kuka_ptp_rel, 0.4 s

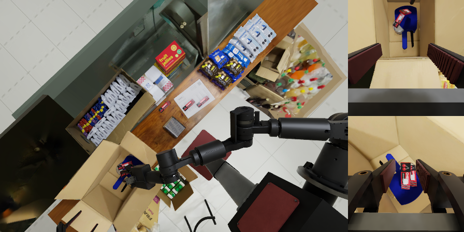R joints -14 108 70 -40 28 56 -1, 529 317 183, 39 60 -70, 84 -54 1, 39. L joints 19 40 -84 -60 -76 124 60, 529 508 291, 1 -35 -94, -100 -4 0, 83. Camera 502 -50 980, 3 -4 -100, -77 -63 0

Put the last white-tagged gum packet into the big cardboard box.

R: PTP_REL {A1 0.01, A2 -0.07, A3 -0.07, A4 -0.09, A5 -0.01, A6 -0.01, A7 0.01}
R: GRIP(44.4)
L: GRIP(85.6)
